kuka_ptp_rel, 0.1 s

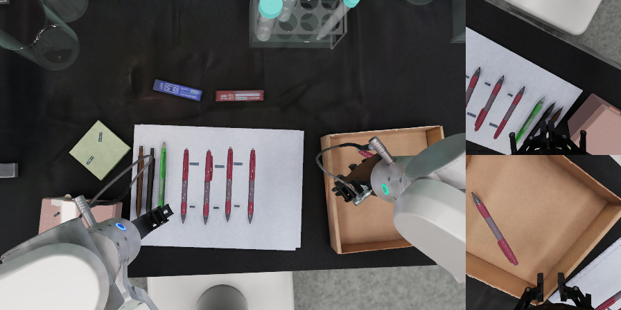R joints 96 42 -119 -87 -67 -63 15, 436 -229 65, 2 1 -100, -57 82 -1, 20. L joints -101 28 122 -97 -8 0 -62, 387 102 77, 0 0 -100, -42 91 0, 3. Camera 463 -31 594, 4 -2 -100, -7 -100 2

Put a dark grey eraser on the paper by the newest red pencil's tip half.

R: PTP_REL {A1 2.86, A2 0.18, A3 -5.43, A4 0.77, A5 -9.88, A6 5.08, A7 -10.81}
R: GRIP(19.9)
L: PTP_REL {A1 2.28, A2 -4.41, A3 -2.36, A4 3.15, A5 -4.24, A6 10.17, A7 0.32}
L: GRIP(0.0)
